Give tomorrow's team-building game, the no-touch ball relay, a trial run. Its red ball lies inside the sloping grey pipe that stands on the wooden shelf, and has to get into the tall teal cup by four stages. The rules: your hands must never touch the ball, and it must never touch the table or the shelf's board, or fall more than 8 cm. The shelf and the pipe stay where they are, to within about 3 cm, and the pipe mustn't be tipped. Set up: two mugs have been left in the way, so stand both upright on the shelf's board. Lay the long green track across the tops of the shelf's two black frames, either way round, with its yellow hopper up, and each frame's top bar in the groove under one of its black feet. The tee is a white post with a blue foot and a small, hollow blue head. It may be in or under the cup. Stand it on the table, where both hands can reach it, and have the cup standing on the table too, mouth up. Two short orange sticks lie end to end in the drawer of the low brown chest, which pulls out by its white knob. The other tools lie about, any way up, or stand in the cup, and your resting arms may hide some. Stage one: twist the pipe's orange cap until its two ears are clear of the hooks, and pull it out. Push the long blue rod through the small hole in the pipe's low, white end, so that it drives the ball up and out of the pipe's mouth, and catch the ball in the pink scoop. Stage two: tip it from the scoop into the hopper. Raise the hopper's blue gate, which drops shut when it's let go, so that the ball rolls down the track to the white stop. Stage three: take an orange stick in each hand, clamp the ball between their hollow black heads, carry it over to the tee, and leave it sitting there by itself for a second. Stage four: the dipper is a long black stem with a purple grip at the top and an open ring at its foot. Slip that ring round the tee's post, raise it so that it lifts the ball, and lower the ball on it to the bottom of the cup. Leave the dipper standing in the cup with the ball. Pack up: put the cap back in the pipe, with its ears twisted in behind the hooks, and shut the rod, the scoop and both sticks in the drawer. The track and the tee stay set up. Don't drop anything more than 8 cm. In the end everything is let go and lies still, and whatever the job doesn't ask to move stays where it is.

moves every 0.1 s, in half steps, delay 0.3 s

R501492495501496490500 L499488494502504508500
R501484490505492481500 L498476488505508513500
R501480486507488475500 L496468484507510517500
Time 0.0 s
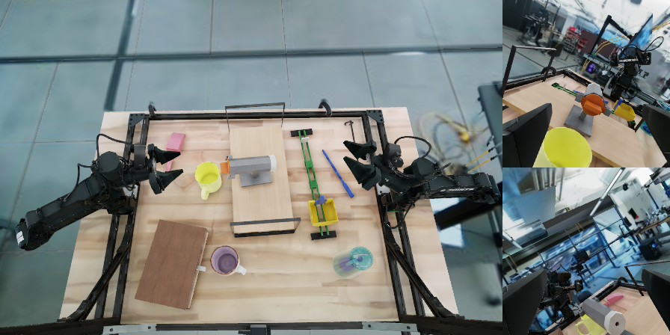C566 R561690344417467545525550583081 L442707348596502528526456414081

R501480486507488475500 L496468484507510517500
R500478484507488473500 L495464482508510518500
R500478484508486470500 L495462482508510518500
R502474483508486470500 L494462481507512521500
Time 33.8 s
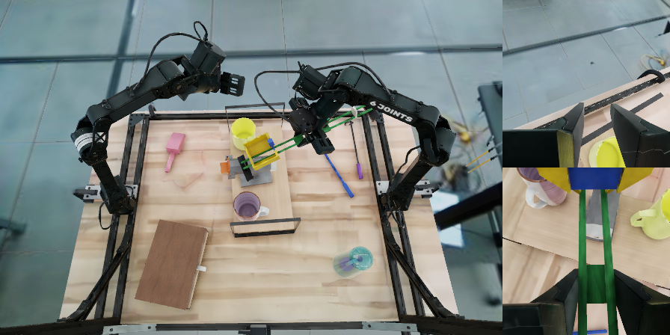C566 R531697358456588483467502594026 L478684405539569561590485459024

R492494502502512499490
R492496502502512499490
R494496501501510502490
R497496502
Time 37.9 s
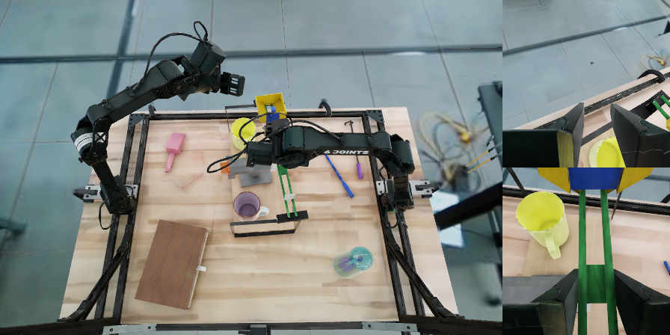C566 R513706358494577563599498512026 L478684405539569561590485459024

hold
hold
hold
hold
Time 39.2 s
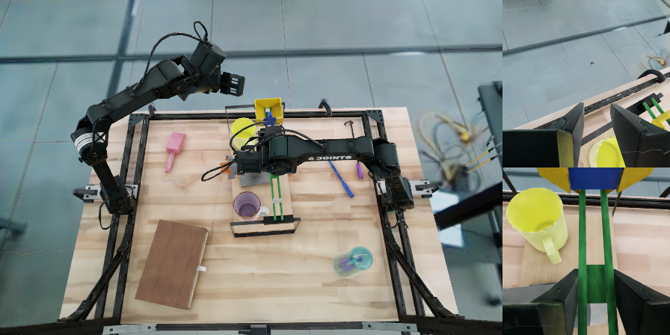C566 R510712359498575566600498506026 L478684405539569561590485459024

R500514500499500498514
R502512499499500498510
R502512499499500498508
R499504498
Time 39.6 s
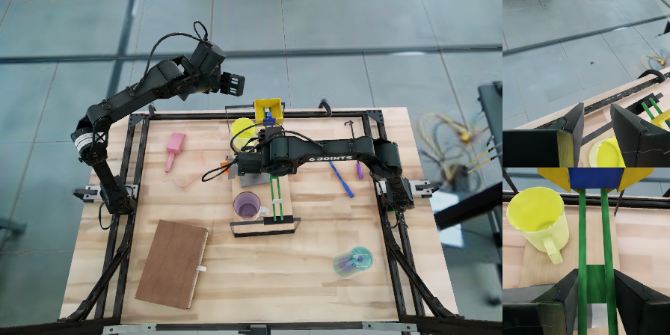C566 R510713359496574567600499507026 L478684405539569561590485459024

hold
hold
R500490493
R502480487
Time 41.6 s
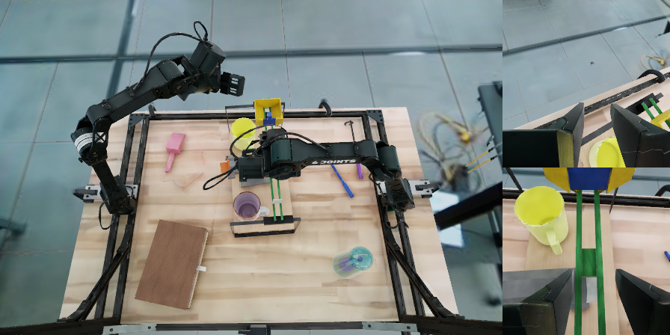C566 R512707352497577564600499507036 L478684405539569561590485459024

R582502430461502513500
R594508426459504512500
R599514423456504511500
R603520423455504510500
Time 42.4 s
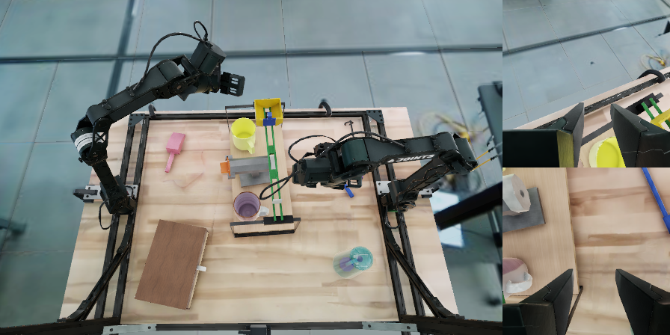C566 R547707326485598516599516496036 L478684405539569561590485459024

R575532450468502500500
R561530461473500501500
R544522472479500500500
R525514483488500500500
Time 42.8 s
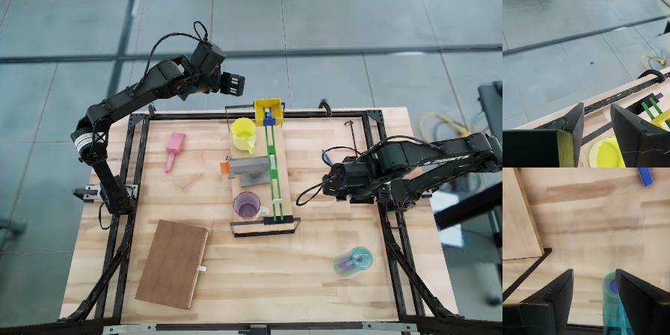C566 R563713316483598493598516490036 L478684405539569561590485459024

R511506491
hold
hold
hold
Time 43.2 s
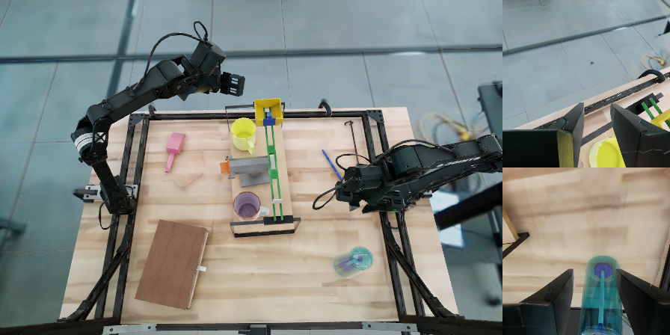C566 R571716311483597481598515488036 L478684405539569561590485459024

hold
R496500489496500500500
R489506456485500497500
R485512417474498494500
R490516386465498490500
R504516378464496486500
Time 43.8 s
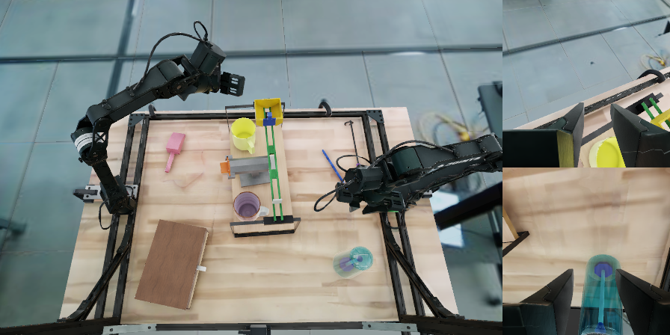C566 R571716309483596480598515488036 L478684405539569561590485459024

R516514394469496483500
R514508432480498486500
R506502471492498493500
R501500495
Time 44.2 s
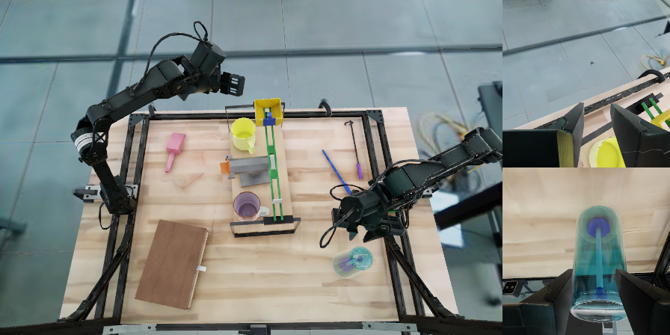C566 R570720288490591459599505487036 L478684405539569561590485459024

hold
hold
hold
hold
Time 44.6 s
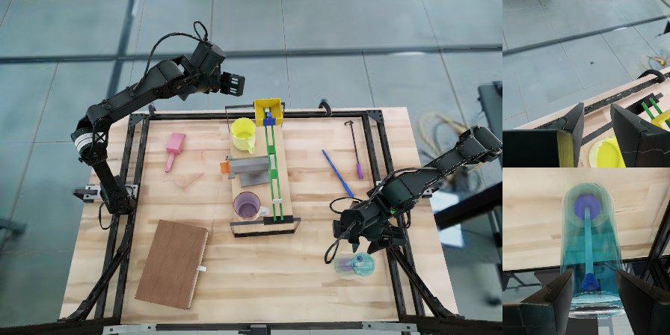C566 R571721283495588454599499487036 L478684405539569561590485459024

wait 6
R500500500500500500507
R502500499500500500507
R500500500500500500505
hold
hold
hold
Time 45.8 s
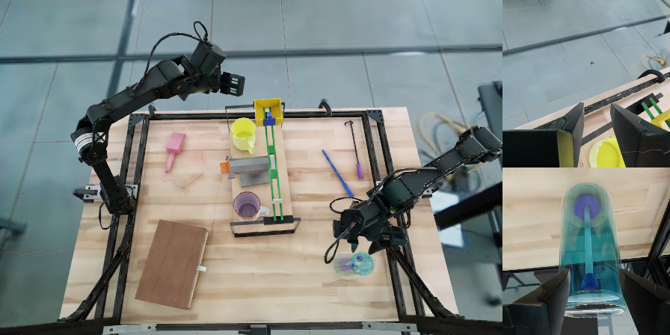C566 R571721283495588453599499488042 L478684405539569561590485459024

R500500500500500500508
R500500500500500500508
R500500500500500500505
hold
hold
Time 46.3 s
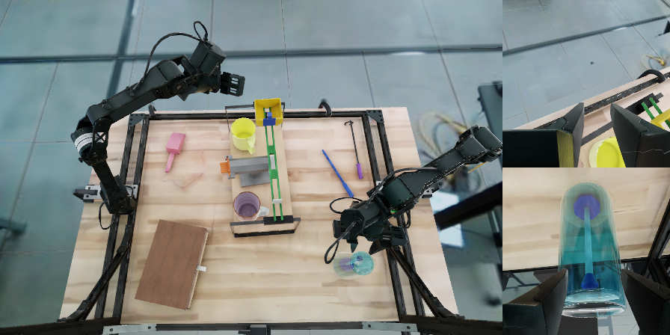C566 R571721283495588453599499488047 L478684405539569561590485459024

hold
R500500500500500500508
R500500500500500500508
R500500500500500500505
hold
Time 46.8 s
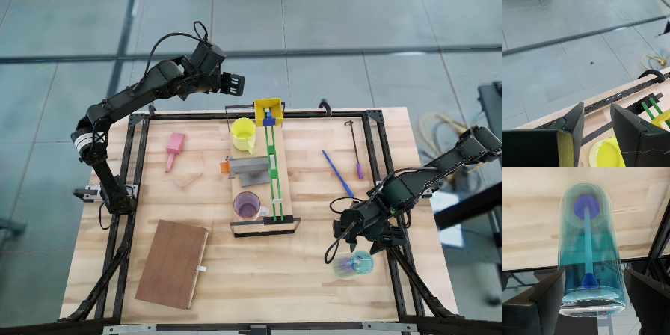C566 R571721283495588453599499488051 L478684405539569561590485459024

hold
hold
R500500500500500500508
R500500500500500500508
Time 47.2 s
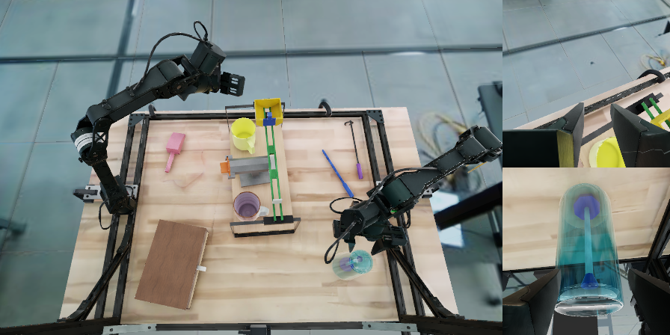C566 R571721283495588453599499488057 L478684405539569561590485459024

R500500500500500500505
hold
hold
hold
R500500500500500500508
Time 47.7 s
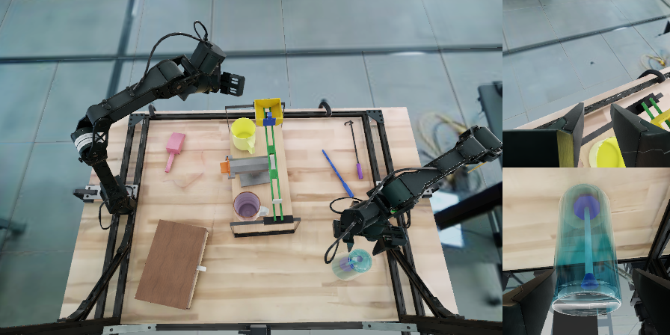C566 R571721283495588453599499488065 L478684405539569561590485459024

R500500500500500500508
R500500500500500500505
hold
hold
hold
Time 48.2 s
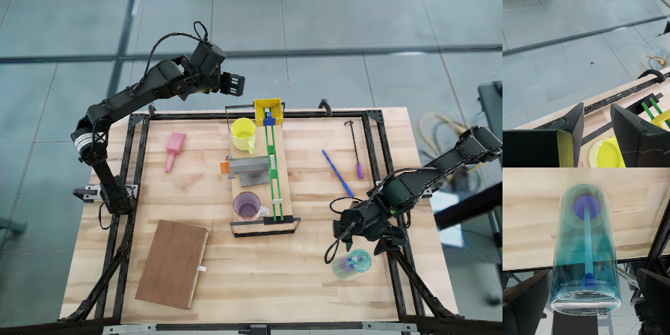C566 R571721283495588453599499488072 L478684405539569561590485459024

R500500500500500500508
R500500500500500500508
R500500500500500500505
hold
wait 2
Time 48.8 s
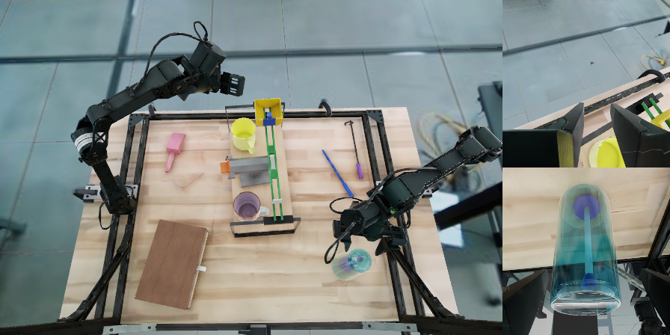C566 R571721283495588453599499488080 L478684405539569561590485459024

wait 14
R498498501496498500500
R498496501490494499500
R497490502481490499500
R492486502475490500500
R491484505476492502500
R493484504479492503500
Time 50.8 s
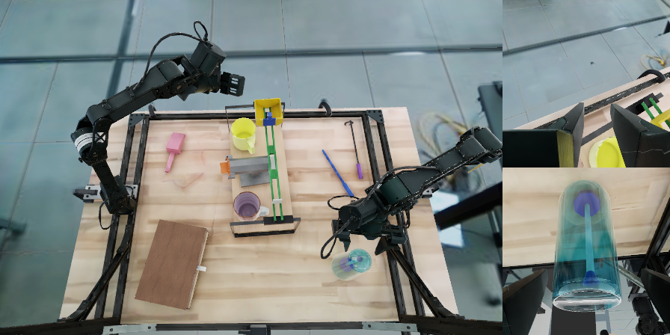C566 R570720283496586449599499490080 L478684405539569561590485459024

R493486504483494503500
R494490501485496502500
R498494501492498502500
R498498501
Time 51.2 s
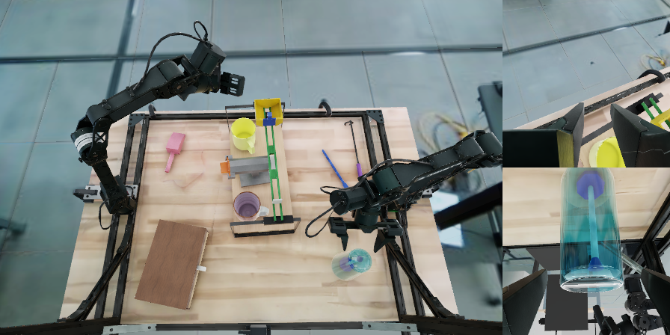C566 R569717284498577436600499496080 L478684405539569561590485459024

hold
hold
hold
hold
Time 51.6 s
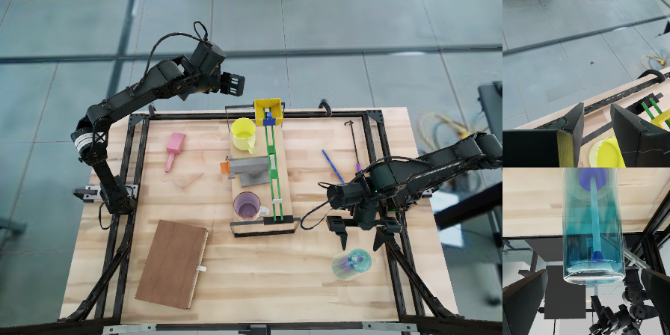C566 R568715284498573432600500497080 L478684405539569561590485459024

R500508491
R500514484
R500518479
R500518479
R500520479
R500518479
R498518480
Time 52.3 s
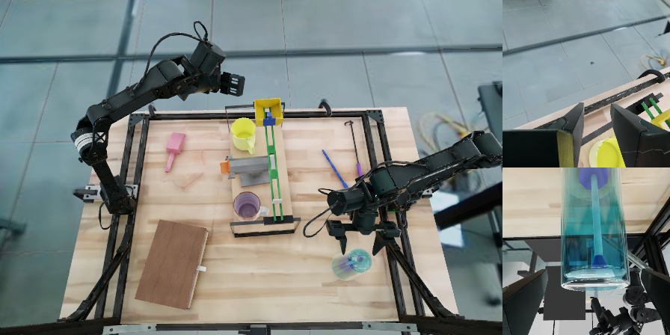C566 R568718281498573432600500497080 L478684405539569561590485459024

R500520479
R499518482
R499516487
R499508494500500500460
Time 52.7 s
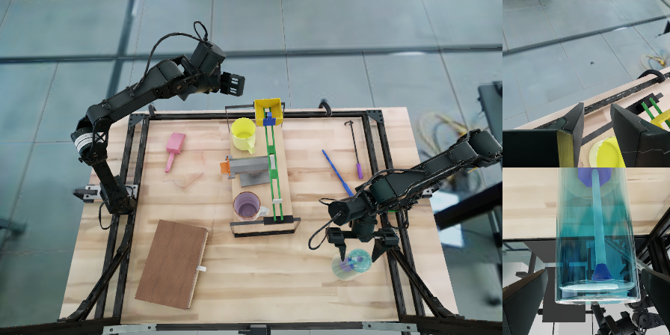C566 R568722277498573432600500497080 L478684405539569561590485459024

R499502498500500500460
R500500500500500500460
R500500500500500500460
R500500500500500500460
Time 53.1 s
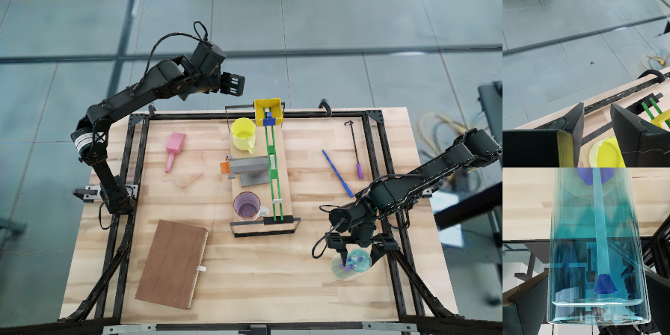C566 R568724275498573432600500497068 L478684405539569561590485459024

R500480500
R500462500
R497446499
R500440500
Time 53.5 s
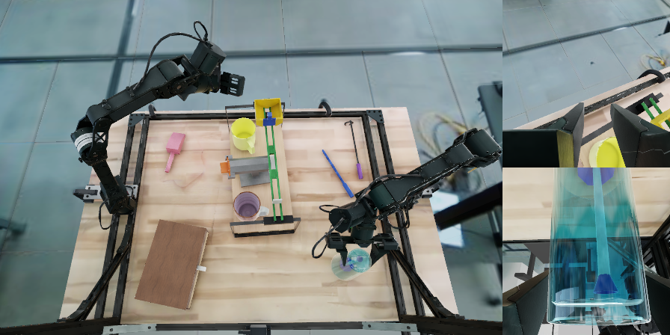C566 R568724275498573432600500497068 L478684405539569561590485459024

R500436500
R500438500
R500438500
R499438498
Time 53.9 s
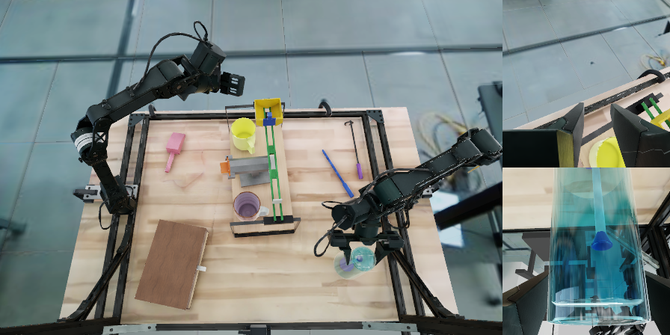C566 R568712275499574432600499497068 L478684405539569561590485459024

R500438500
R500438500
R500438500
R500440500
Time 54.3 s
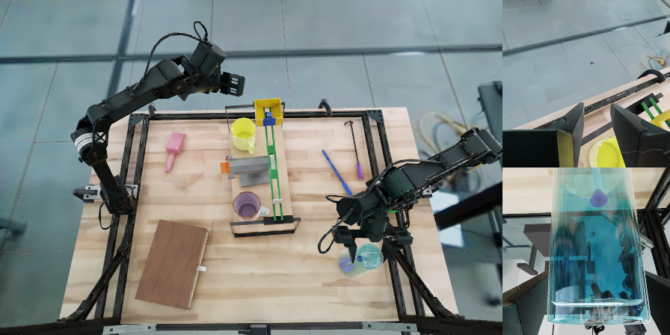C566 R568702274498573432600500497068 L478684405539569561590485459024

R500446500
R500454500
R500476500
R500490500
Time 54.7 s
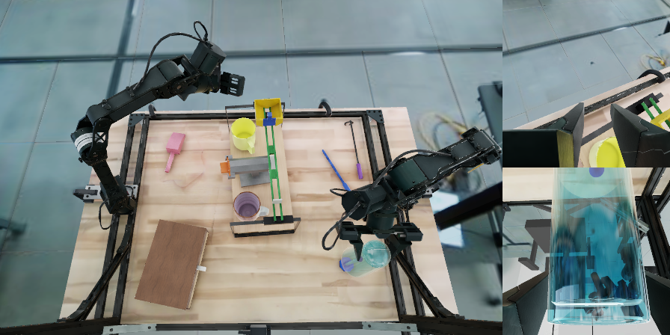C566 R567690274498573432600500497068 L478684405539569561590485459024

hold
hold
hold
hold
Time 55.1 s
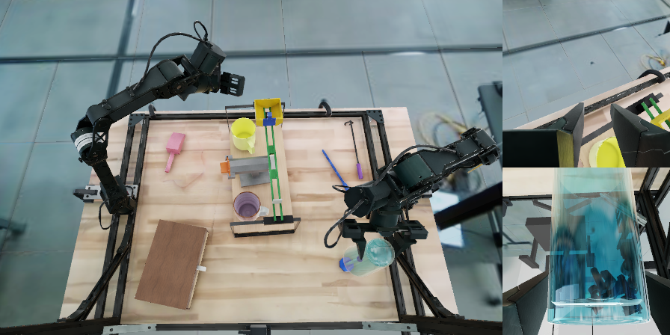C566 R567685274498573432600500497068 L478684405539569561590485459024

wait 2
L503498494
L510494478496500493500
L522482453491498484500
L529476433484498477500
L530470416480498472500
L531466402476498470500
L529464389473496469500
L522462386469496469500
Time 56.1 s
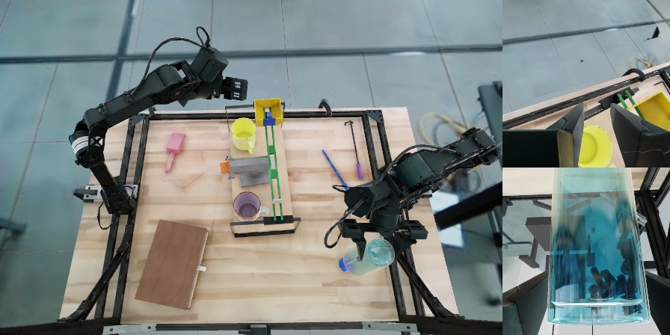C566 R567685274498573432600500497068 L482681396546569556588473462024

L517464384466496469500
L508466389465498471500
L502470395466498476500
L496474408469498481500
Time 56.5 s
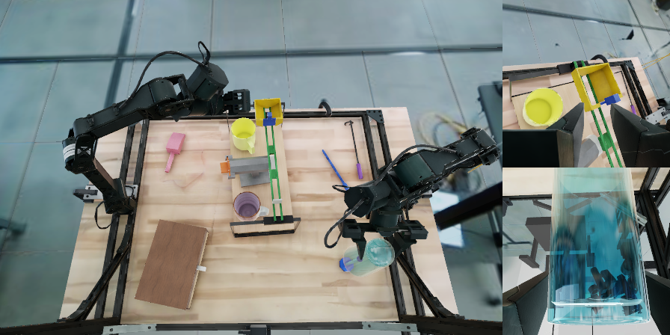C566 R567685274498573432600500497068 L487674374558567545581448472024

L493478423473498485500
L494484441480500489500
L495490466487500494500
L498496488
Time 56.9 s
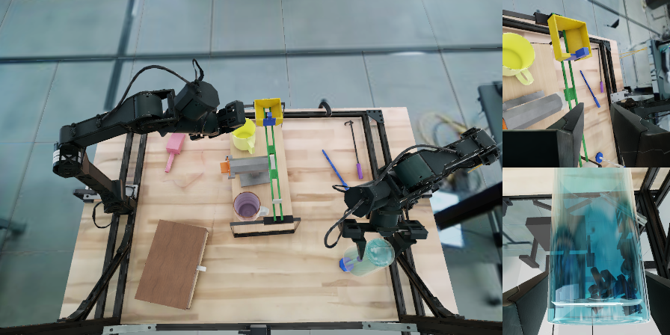C566 R567685274498573432600500497068 L488668354568566532572432488024

hold
hold
hold
hold
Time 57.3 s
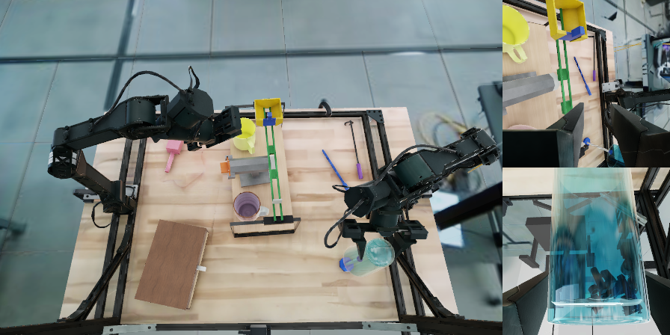C566 R567685274498573432600500497068 L487666348570566527569428493024

hold
R493492504503502505490 L500500500500500500540
R488482507504502511490 L500500500503500501540
R485478506505502513490 L500500500501500502540
R486478508505504513490 L500500500500500500525
R484478509505504513490 L500500500500500500513
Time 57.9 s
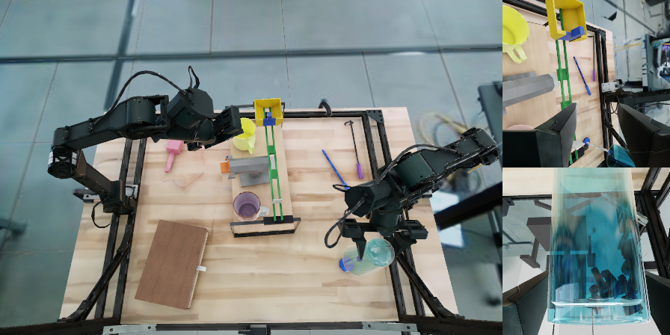C566 R567684275497574433600502497068 L487666348571565527569428493046

R484476509506504515490
R485474511506504515490
R485476511505502513490
R487478510505502513490
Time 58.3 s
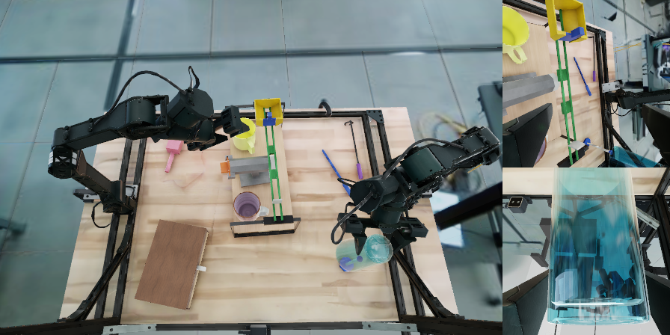C566 R564680276488576436599511495068 L487666348570565527569428493081

R487476510505504513490
R487474510506504515490
R488472511506504515490
R488472511505504513490
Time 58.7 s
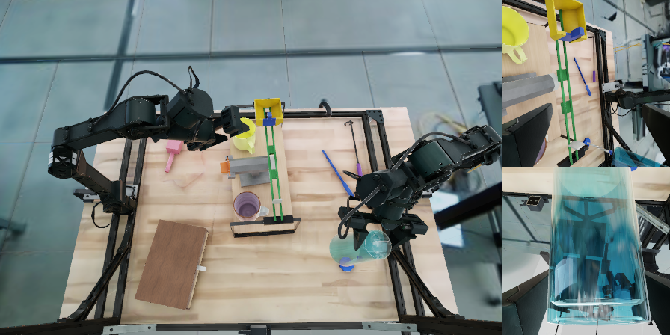C566 R562675278480577439598521494068 L487666348570565527569428493081

R491482508503502510490
R491484508503502510490
R492482509503504510490
R493476511504504511490
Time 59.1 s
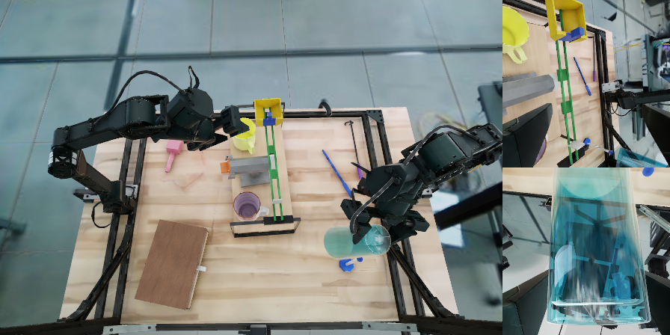C566 R560670280472577443595529493068 L487666348570565527569428493081

R494480510505504509490
R493482508503502510490
R492484507502502508490
R492486507504502507490
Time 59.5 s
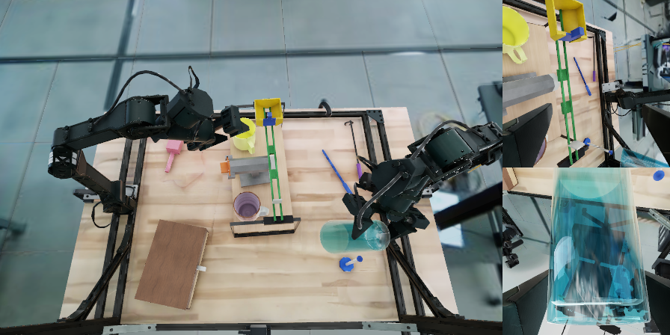C566 R558667282466576445593536491068 L487666348570565527569428493081

R494486506502502508490
R498492504
R499492505502502503490
R499490505
